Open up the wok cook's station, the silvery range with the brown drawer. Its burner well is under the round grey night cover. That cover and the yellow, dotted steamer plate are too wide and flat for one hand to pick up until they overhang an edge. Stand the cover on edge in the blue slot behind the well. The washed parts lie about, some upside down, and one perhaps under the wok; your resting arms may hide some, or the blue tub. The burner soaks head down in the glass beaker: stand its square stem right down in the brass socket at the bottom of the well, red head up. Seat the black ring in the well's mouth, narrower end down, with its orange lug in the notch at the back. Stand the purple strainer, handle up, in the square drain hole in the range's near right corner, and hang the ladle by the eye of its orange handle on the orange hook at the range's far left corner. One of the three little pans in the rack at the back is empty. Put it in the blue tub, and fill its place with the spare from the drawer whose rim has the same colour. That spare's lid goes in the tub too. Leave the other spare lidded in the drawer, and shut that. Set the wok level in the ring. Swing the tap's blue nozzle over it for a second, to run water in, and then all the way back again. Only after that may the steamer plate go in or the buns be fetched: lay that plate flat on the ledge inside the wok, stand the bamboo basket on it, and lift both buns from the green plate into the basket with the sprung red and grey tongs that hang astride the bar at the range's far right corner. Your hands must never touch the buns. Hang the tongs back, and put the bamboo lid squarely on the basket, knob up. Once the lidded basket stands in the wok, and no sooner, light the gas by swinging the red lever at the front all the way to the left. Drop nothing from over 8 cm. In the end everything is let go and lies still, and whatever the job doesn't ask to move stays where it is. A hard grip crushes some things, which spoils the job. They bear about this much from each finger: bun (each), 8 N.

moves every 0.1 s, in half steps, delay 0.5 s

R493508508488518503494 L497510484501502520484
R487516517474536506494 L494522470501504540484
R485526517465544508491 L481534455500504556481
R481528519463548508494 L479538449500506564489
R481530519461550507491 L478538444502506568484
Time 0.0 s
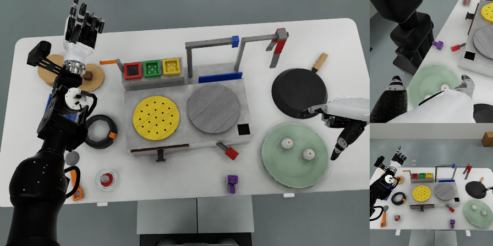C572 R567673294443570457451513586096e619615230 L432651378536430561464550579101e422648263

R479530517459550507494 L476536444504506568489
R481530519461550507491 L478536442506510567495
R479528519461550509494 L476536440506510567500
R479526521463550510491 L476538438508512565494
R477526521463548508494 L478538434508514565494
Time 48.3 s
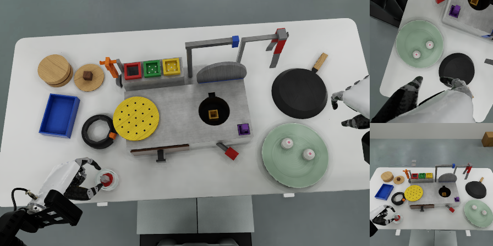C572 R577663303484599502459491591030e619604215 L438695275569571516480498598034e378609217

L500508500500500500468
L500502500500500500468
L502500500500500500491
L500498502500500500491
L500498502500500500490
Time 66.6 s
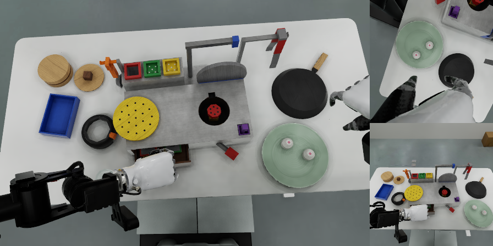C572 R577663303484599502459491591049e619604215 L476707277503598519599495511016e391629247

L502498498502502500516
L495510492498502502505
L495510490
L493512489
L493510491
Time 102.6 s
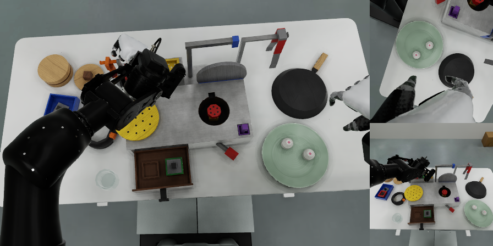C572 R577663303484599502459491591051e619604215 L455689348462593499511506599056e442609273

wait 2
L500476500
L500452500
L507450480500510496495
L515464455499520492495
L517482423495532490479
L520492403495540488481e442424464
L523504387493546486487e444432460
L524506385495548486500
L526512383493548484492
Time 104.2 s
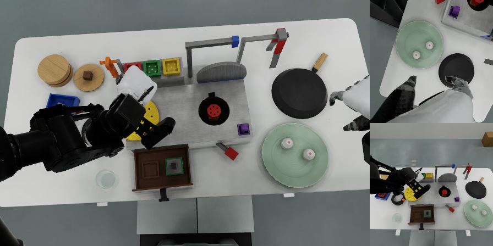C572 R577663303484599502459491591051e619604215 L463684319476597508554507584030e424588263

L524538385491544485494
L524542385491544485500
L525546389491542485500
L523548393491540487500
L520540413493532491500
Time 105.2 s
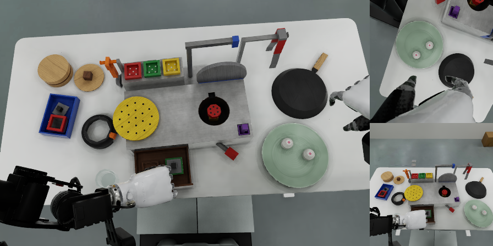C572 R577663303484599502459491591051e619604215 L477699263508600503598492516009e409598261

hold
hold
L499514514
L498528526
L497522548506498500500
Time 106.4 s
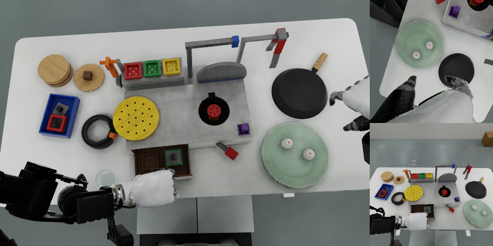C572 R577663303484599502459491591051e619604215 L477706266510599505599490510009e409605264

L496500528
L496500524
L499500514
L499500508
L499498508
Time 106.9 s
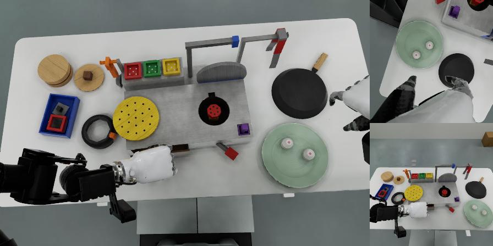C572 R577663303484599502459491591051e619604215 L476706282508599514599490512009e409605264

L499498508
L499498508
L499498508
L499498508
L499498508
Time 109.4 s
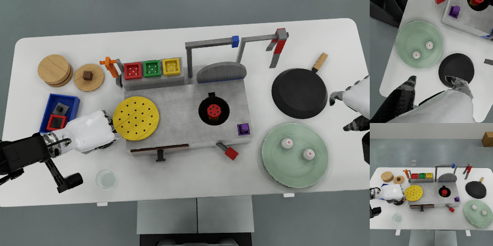C572 R577663303484599502459491591051e619604215 L439692297508600502587492549025e392596244

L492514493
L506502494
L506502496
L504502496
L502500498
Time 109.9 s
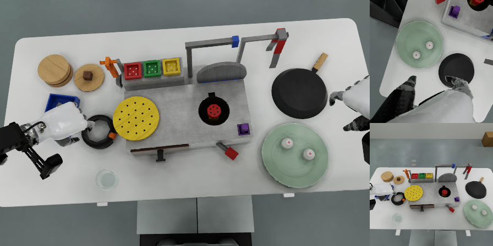C572 R577663303484599502459491591051e619604215 L421703304509600496576496564031e391604247

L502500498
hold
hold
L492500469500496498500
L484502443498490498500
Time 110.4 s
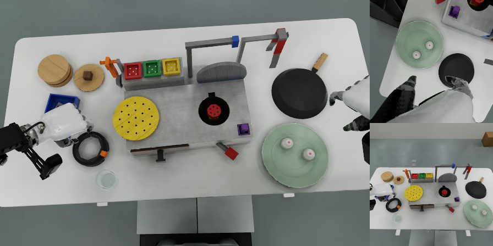C572 R577663303484599502459491591051e619604215 L420704304509599495576497565031e390605246

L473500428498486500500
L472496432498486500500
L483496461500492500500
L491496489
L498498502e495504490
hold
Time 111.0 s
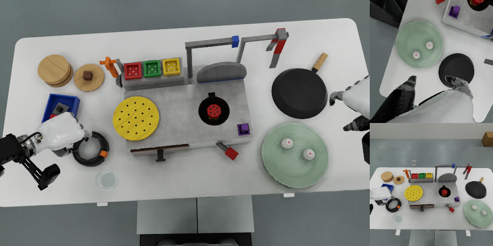C572 R577663303484599502459491591051e619604215 L419705296510599494574497567031e388604242

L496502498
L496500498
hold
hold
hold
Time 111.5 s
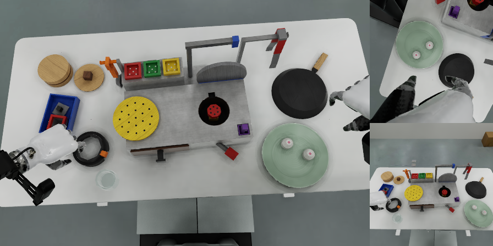C572 R577663303484599502459491591051e619604215 L417704290510599494571497570031e385602235

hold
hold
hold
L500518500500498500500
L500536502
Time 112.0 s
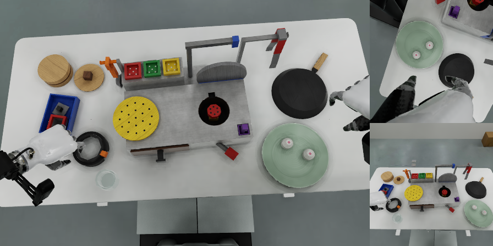C572 R577663303484599502459491591051e619604215 L416704290510599494571497571031e384603235

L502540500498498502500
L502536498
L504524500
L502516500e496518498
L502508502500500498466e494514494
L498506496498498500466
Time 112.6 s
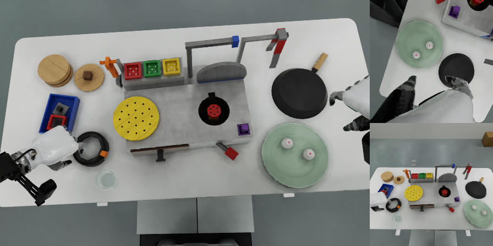C572 R577663303484599502459491591051e619604215 L416708290509599495570497571031e385605237

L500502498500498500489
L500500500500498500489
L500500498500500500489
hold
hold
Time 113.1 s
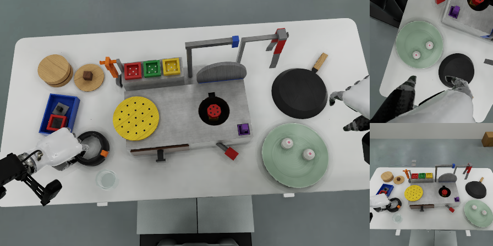C572 R577663303484599502459491591051e619604215 L416712290509599494570498571015e385608239

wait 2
R480492503506492500500 L500472500
R460486505514482501500 L500446500
R429474507524470504494 L522422505493494489490
R413468508530462506494 L544416503483486481490
R399464505534458506491 L572408507474480468490
R394462501534456506493 L588406504466478462490
R390460493534454506500 L594410500463480457490
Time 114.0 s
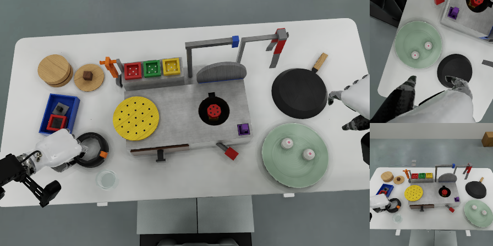C572 R575662304483598505456488589051e619604215 L416710289509599493570499572015e385606237

R390462489534454508500 L596416498461480455490
R389462485534454508500 L592428498459484455490
R389462481534452508500 L588434496459488455490
R389460475533452510493 L585444494457488453490e508520531
R394462471531452510493 L583450491457490451490e506530530
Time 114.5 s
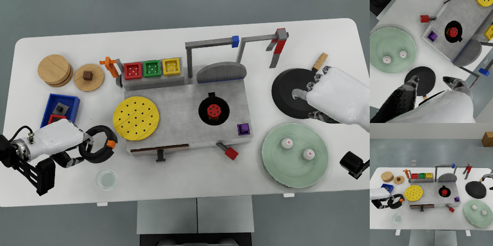C572 R553652306474593526431463562043e619605220 L431689287535590472557503582015e384600232

R402464468529454510500 L577456491457490451490
R406466466529458510500 L577456491457492451490
R426472471524466508500 L572452495459492449490
R443478476516474507500 L566450496459492447490e506554524
R471488490510486505500 L558448500459494445490e503562518
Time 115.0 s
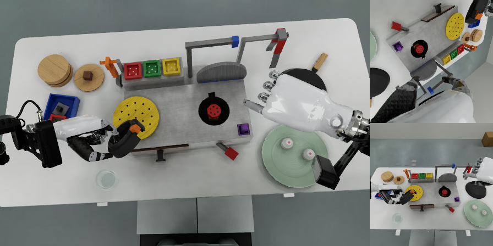C572 R526642301454580538418445515038e617608232 L454671286571552452548513587015e386601237

R488496497 L552452501459494445490
Re502516502 L546448505461494445490
Re502518500 L542442505464494443490
R502510500 L536440508466494442490e512572507
L532440508464496442490e512580501
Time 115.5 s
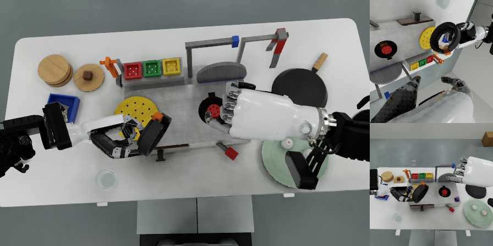C572 R508635295437568537423440479036e613611244 L472657285586495450550523584015e388611245

R500496500 L526450508467496450490
L524458506473496456490
L516474505486498475490
L506494500495500492490
hold
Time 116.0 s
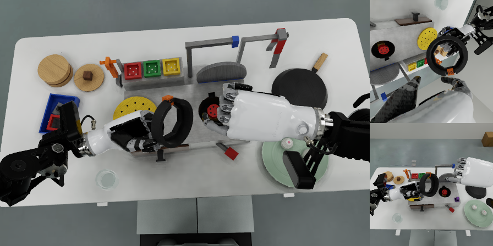C572 R507635294436568537423440478036e613614245 L482641288572440465557522579015e391625249

hold
hold
hold
hold
hold
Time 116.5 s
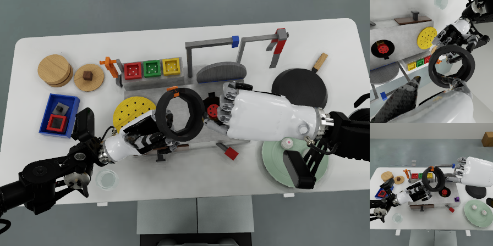C572 R507635295436567537423440478036e613614245 L485634289556421477560520577015e394634250

R488514505496502500500
R477530511494506502500
R473534508494504504500
R474532504494502504500
R482522507
R490514505
R496506506500502500466
R498504504500502500466e500512500
R500502502500500500493e500512500
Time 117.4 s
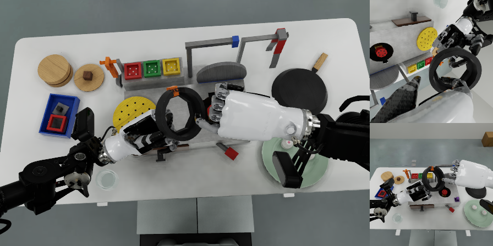C572 R504640296437568537423439482036e612617248 L485634289556420477560520577015e394634250

R500504500
hold
hold
hold
hold
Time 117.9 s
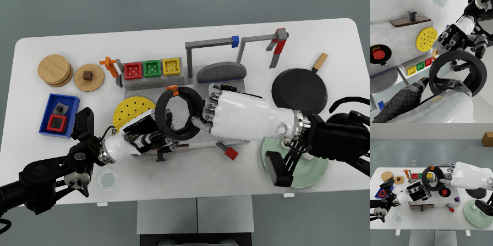C572 R501642297437568538423438483008e610619251 L485634289556420477560520578015e394634250

hold
hold
L502500498500500500526
L502500498500500500526
L500498498500500500518
L500500502500500500505
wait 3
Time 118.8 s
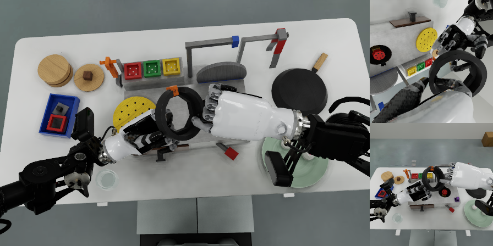C572 R501642297437568537423438483008e610620251 L485634289556420477560520577022e394634250

hold
hold
hold
hold
R506492496 L484518507
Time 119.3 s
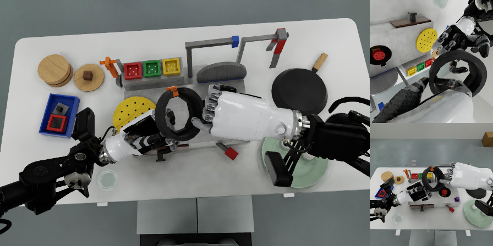C572 R501642297437568537423438483008e610620251 L486634289556420477560520577031e394635249

R512484493 L469536516
R516496497496502496496 L455550521505498510500
R518512503495504492496 L447548521513498519500e486518473
R525548518487508481496 L436536522526498536500e474492468
R530578530482510473496 L431530520533498548500
R535596542478514466496 L426520521537498553500
R535604544476514464496 L428516521539498555500
R535606544474514462496 L430516521539498555500e478466474
R533606544474516462496 L430514521539498553500e480472475
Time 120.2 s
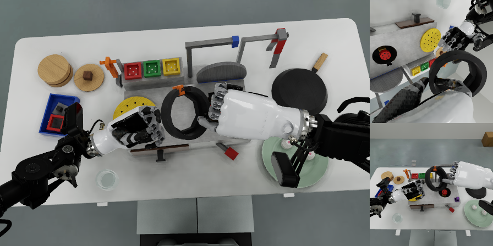C572 R505644297441572536420441487008e611618249 L477642292563428470559520578031e392637246

R529602544476514464496 L429518519539498553500
R527600542476512466496 L431516518539500553500
R520580533480510473495 L433508520539500551500
R512562525485508479495 L433510520539498551500
R503530512493502489495 L433510518541498553500
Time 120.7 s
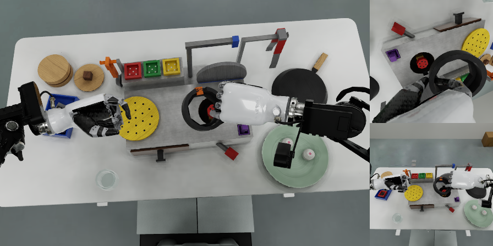C572 R516670308472593524405469510008e607619255 L461649296586477454551519584031e386627241

R496510504 L433510516541500553500
R496500500e494484506 L433510516539500553500
Re496482504 L433512516539500553500
R498492504 L435512514539502553500
R498494502 L435512514539502553500
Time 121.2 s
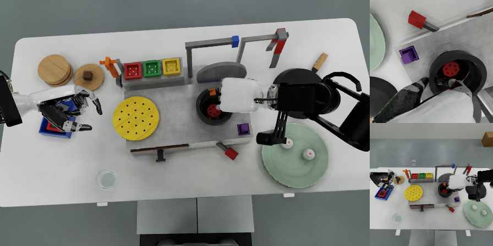C572 R523690317498600509403496523008e598621264 L444655300583534455544512589031e383618236

L435514514539500553500
L435514512537500553500
L443512508531500546500
L451512507528500538500
L472510500515500521500
